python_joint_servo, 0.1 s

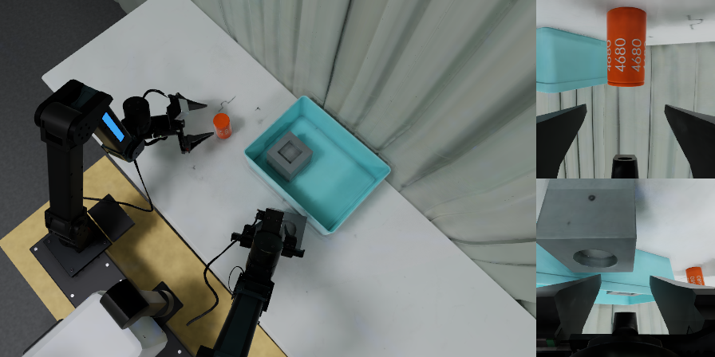R joints 28 101 43 18 -1 -3, 369 -37 109, 61 40 -69, -55 84 0, 54. L joints 22 128 37 73 49 14, 432 304 103, 87 -45 -22, 46 89 -1, 84. Camera 239 -163 1101, 20 22 -96, 74 -67 0
right.servo_j([0.493, 1.765, 0.746, 0.306, -0.019, -0.057])
right.gripper.move(0.054)
left.servo_j([0.381, 2.228, 0.649, 1.268, 0.856, 0.241])
left.gripper.move(0.084)

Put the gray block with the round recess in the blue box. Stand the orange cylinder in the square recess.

right.servo_j([0.495, 1.780, 0.805, 0.197, -0.013, -0.057])
left.servo_j([0.358, 2.248, 0.675, 1.272, 0.833, 0.230])
left.gripper.move(0.085)
